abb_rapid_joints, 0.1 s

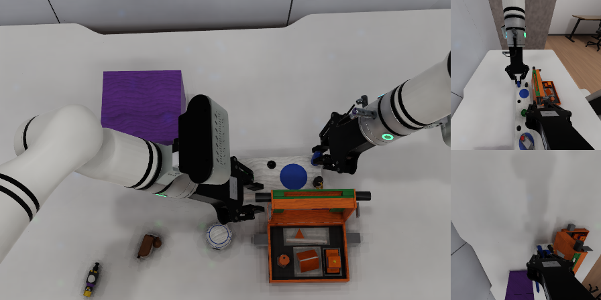R joints 67 104 -113 -21 83 67 98, 423 -84 77, 1 42 -91, -100 3 1, 13. L joints -53 -95 -50 -46 -113 59 267, 359 22 105, -4 -64 -77, -100 6 1, 28. Camera 162 78 931, 31 -2 -95, -8 -100 0
T_ROB_R: MoveAbsJ [67.1,104.4,-113.2,-21.5,83.3,67.1,98.3], vmax, fine, tool0;
T_ROB_R: g_MoveTo 12.9;
T_ROB_L: MoveAbsJ [-52.9,-95.3,-49.5,-46.2,-112.6,58.9,266.8], vmax, fine, tool0;
T_ROB_L: g_MoveTo 27.9;

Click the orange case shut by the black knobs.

T_ROB_R: g_MoveTo 0.0;
T_ROB_L: MoveAbsJ [-53.3,-96.1,-49.3,-45.2,-112.3,58.5,267.3], vmax, fine, tool0;
T_ROB_L: g_MoveTo 28.3;
